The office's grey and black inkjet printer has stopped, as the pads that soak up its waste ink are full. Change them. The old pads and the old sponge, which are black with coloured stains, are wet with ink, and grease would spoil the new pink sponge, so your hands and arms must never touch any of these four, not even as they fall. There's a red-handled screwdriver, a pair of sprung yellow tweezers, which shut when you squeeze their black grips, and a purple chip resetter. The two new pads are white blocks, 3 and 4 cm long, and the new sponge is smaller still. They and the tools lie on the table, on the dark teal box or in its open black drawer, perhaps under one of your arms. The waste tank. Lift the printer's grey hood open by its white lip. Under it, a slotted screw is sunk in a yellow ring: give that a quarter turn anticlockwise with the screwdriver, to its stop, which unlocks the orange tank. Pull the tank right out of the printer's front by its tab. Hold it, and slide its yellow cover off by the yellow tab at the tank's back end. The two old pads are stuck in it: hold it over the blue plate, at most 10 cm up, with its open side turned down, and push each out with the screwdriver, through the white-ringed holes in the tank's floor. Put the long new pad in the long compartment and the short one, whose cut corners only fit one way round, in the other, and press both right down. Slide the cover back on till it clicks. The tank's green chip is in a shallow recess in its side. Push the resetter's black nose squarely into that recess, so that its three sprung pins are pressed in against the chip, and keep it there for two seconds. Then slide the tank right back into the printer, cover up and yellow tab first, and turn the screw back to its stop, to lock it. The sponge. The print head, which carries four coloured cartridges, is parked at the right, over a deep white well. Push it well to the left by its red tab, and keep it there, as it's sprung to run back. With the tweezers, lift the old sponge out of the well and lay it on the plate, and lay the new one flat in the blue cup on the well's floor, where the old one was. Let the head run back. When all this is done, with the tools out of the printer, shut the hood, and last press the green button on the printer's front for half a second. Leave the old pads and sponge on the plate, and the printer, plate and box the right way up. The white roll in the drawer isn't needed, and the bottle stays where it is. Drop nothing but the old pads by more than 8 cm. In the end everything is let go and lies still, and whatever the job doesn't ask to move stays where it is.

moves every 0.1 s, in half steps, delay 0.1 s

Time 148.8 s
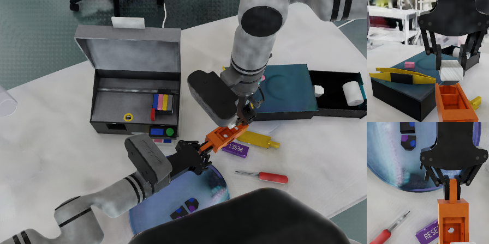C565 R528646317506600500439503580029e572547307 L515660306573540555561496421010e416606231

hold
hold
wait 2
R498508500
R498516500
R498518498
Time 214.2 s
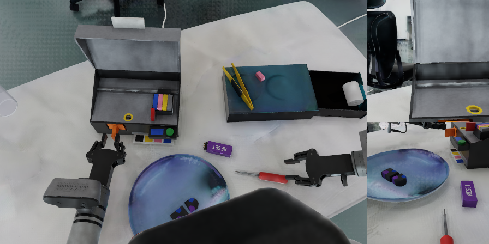C565 R565673294421561508513503599036e622590247 L454664314505528596600501495027e446622185

R510496492502504511500
R514496491506504513500
R514498489504504511500
R510496492502502509500
R509496496502502509500
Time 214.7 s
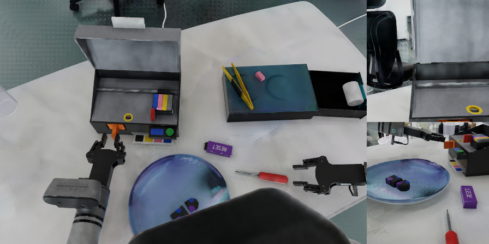C565 R569673291416553512515502599036e620595246 L454664314505528596600501495027e446622185

R507498495502502509500
R507496495504502509500
R507496495504502509500
R503498496
hold
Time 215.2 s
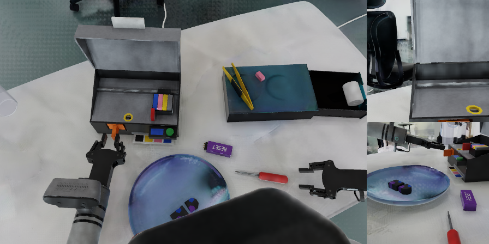C565 R572672289413547514516500599036e618598248 L454664314505528596600501495027e446622185

hold
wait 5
R481514504
R464526507
R471522504
R477518502
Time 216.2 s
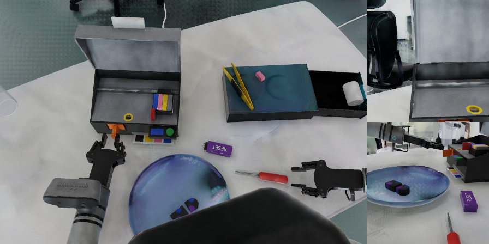C565 R567675290413546515517500599036e616600248 L454664314505528596600501495027e446622185

R477520502
R475518501
R485512501
R488510500
R488510500
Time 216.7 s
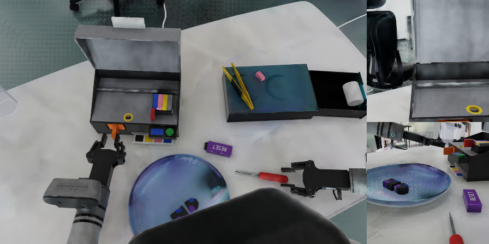C565 R563678291413546515517500599036e614603248 L454664314505528596600501495027e446622185

R488510500
R488510500
R488512500
R488510500
R492508500
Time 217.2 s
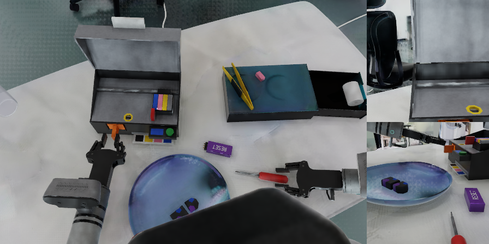C565 R560681291413546515517500599036e613604248 L454664314505528596600501495027e446622185

R496504499
hold
hold
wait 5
R500500500500500500472
R500500500500500500472
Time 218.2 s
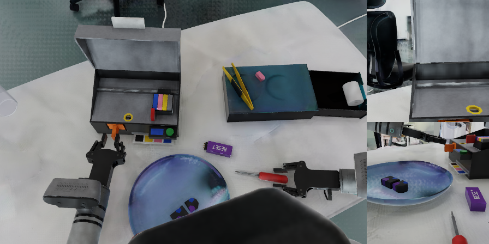C565 R559681291413547515517500599031e613605248 L454664314505528596600501495027e446622185

R500500500500500500483
R500500500500500500490
R500500500500500500490
R500500500500500500490
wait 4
R500472500
R500442500
R495444505509494498490
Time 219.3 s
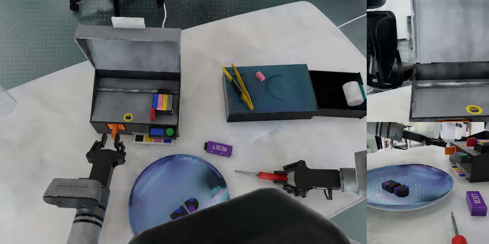C565 R558677291412546514516501599020e614603247 L454664314505528596600501495027e446622185

R486458509515488497490
R473470515521480496490
R466478518525474497490
R461480521527472497490
R459480523527472497490
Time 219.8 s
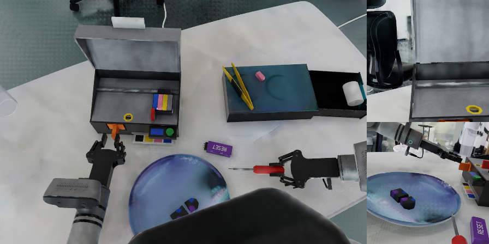C565 R552669294412547508500484599020e617599246 L454664314505528596600501495027e446622185

R459482523527474497490
R461482523527474497490
R461480521527472495490
R459480523527472495490
R461480523527472497490
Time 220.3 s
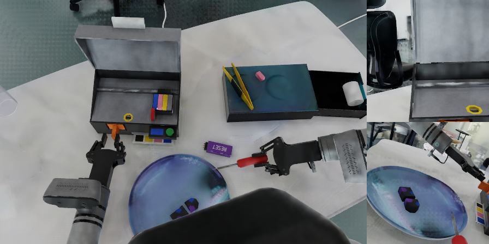C565 R541664299413549497475461589020e616599255 L454664314505528596600501495027e446622185

R461480521527472497490
R460480519527472495490
R459480521529474496490
R459482521527472497490
R459482521527472497490
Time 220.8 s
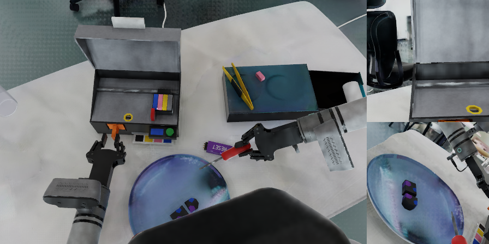C565 R531659304416554489454443568020e614598266 L454664314505528596600501495027e446622185

R460480519527472497490
R460480519527472495490
R460478519527472495490
R460478519527472497490
R460478519527472497490
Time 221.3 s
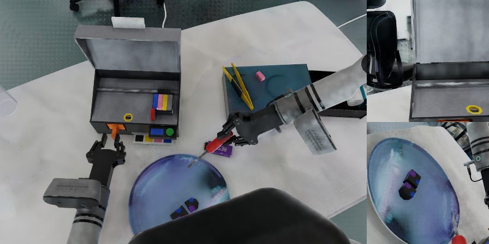C565 R520655309422560482438431538020e608596278 L454664314505528596600501495027e446622185

R458478516527472497490
R458478516527472497490
R458478516527472497490
R457478514527472497490
R457478514525472497490
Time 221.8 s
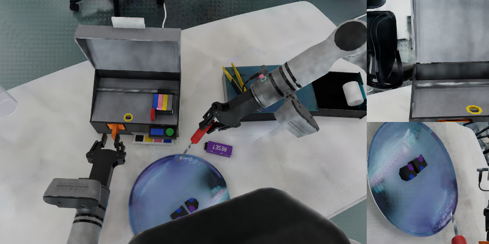C565 R510650313429567479431428504020e600593289 L454664314505528596600501495027e446622185

R457478514525472497490
R456478516527472497490
R457478514527472497490
R457478512525472495490
R457478512525472495490
